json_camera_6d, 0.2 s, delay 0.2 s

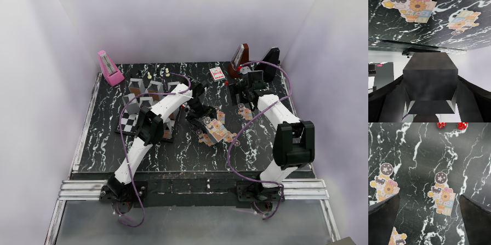R 281 -126 1003, -11 -25 96, 96 -27 4, 87. L 121 20 954, 44 74 52, 76 -61 23, 62. Camera 956, -3 -48 -88
{"right": {"position": [0.281, -0.126, 1.003], "rotation": [-0.251, -0.928, -0.274, 0.962, -0.271, 0.035], "gripper": 0.087}, "left": {"position": [0.121, 0.020, 0.954], "rotation": [-0.485, -0.291, 0.824, 0.758, -0.611, 0.230], "gripper": 0.062}}

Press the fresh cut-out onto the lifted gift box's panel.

{"right": {"position": [0.315, -0.096, 1.052], "rotation": [-0.103, -0.975, -0.198, 0.994, -0.107, 0.012], "gripper": 0.088}, "left": {"position": [0.075, -0.001, 0.919], "rotation": [-0.448, -0.578, 0.682, 0.841, -0.532, 0.101], "gripper": 0.058}}
